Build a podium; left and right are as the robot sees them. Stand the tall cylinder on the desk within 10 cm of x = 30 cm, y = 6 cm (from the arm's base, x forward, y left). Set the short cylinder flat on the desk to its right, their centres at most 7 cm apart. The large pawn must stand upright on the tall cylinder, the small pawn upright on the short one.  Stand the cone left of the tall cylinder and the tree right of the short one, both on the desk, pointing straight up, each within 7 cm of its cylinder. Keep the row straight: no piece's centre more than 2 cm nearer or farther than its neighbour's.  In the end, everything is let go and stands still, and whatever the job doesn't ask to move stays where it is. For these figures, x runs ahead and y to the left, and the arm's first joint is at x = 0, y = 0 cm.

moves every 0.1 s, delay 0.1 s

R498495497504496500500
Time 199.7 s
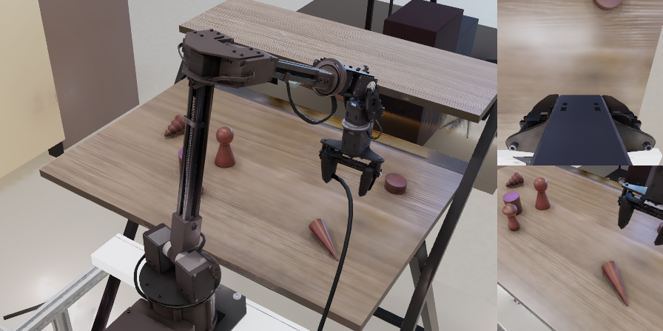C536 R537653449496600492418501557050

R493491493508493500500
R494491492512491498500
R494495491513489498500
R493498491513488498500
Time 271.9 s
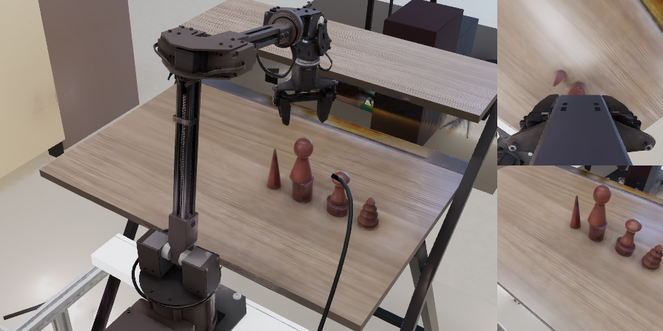C536 R521638475500600502401500483049

R493491515
R494495508
R495498504
R496500501
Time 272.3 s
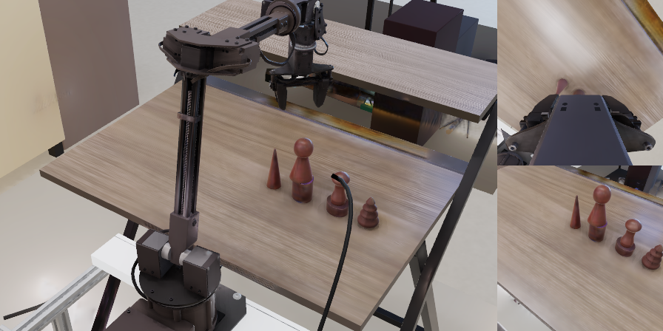C536 R520635479500600502402500483049

R497499501
R497499500
R496500500
R497499501
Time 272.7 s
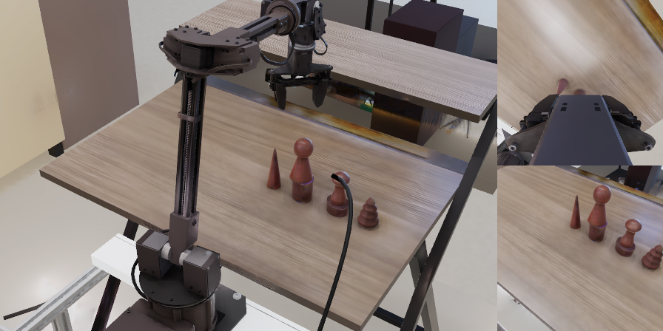C536 R520635480500600502402500483049

hold
hold
hold
hold
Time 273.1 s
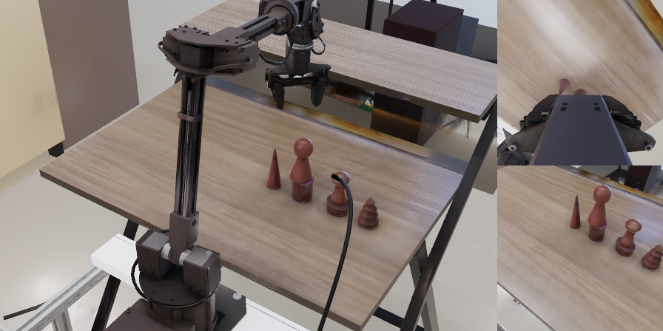C536 R519635480500600501402500482049

hold
hold
hold
hold
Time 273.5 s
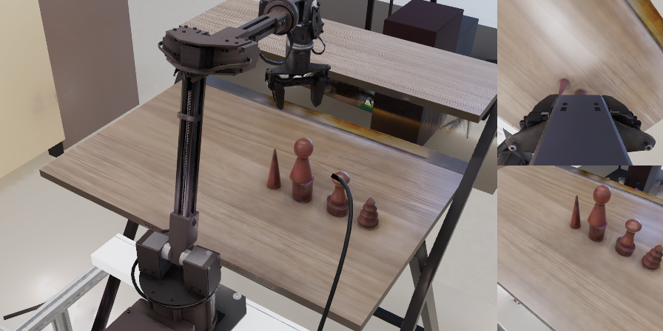C536 R519635480500600501402500483049

hold
hold
hold
hold
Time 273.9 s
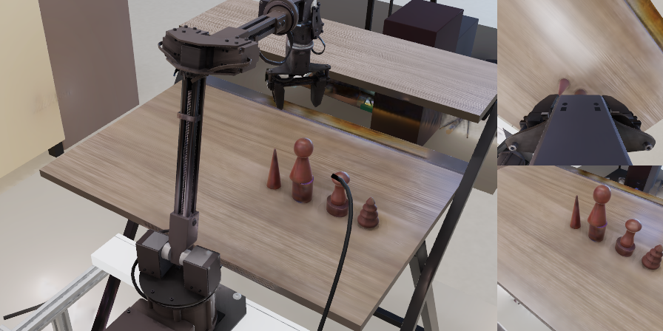C536 R519635480500600501402500483049

hold
hold
hold
hold
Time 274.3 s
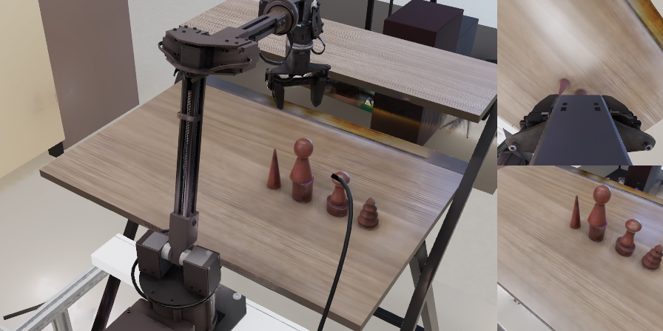C536 R519635480500600501402500483049

done
